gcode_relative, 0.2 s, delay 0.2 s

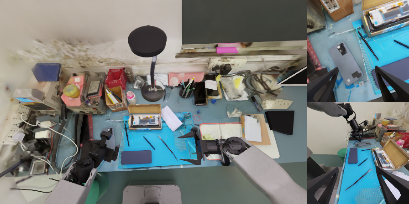R 447 -167 181, 0 95 -31, 100 0 0, 89. L 482 190 90, 50 -13 -85, -32 -95 -5, 88. Base. Head 0 63. Camera 415 -54 774, 41 1 -91, -2 -100 -3

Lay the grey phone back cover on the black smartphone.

T1 G91 G1 X0.0 Y0.0 Z0.0 A0.0 B0.0 C0.0 S90.0
T2 G91 G1 X1.7 Y14.6 Z-3.2 A0.2 B1.7 C8.3 S89.6
